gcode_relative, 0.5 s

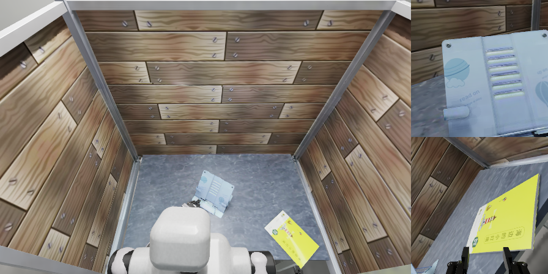R 21 -502 70, 97 -22 -13, -23 -54 -81, 44. L 380 -3 30, 79 -57 -22, -59 -80 -7, 4. Camera -86 -48 1173, 66 0 -75, 1 -100 0

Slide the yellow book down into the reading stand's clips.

T1 G91 G1 X-7.2 Y-3.7 Z0.4 A3.9 B-2.1 C-4.6 S44.8
T2 G91 G1 X0.0 Y0.0 Z0.0 A0.0 B0.0 C0.0 S0.0
